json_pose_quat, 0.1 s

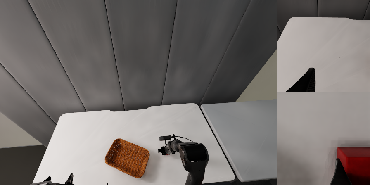R 294 -280 23, 25 1 -97, 5 -100 0, 41. L 110 311 286, 88 3 -48, 5 -100 4, 100. Camera -62 -65 1009, 70 -4 -71, -6 -100 -1
{"right": {"position": [0.294, -0.280, 0.023], "rotation": [0.003, -0.992, -0.023, -0.127], "gripper": 0.041}, "left": {"position": [0.110, 0.311, 0.286], "rotation": [0.001, 0.859, 0.032, 0.511], "gripper": 0.100}}

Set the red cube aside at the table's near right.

{"right": {"position": [0.293, -0.280, 0.023], "rotation": [0.003, -0.992, -0.025, -0.127], "gripper": 0.070}, "left": {"position": [0.123, 0.300, 0.279], "rotation": [0.016, 0.882, 0.010, 0.471], "gripper": 0.070}}
